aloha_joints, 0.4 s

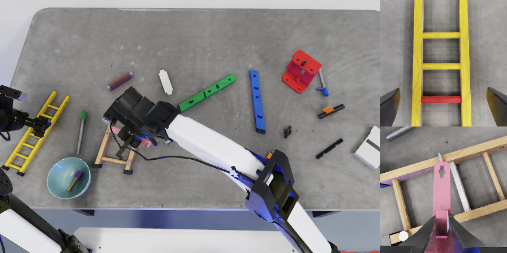R joints 57 136 126 -49 -6 -4, 317 189 109, 18 47 -86, 88 -47 -7, 9. L joints 34 111 76 -34 23 50, 385 492 46, 45 -14 -88, -32 -95 -1, 77. Camera 13 15 839, 41 1 -91, 2 -100 0
[0.601, 1.943, 1.321, -0.597, 0.401, 0.870, 0.87, 0.986, 2.366, 2.201, -0.862, -0.103, -0.061, 0.11]

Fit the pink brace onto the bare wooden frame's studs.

[0.602, 1.943, 1.321, -0.597, 0.401, 0.870, 0.88, 0.922, 2.455, 2.131, -0.581, -0.297, -0.382, 0.00]
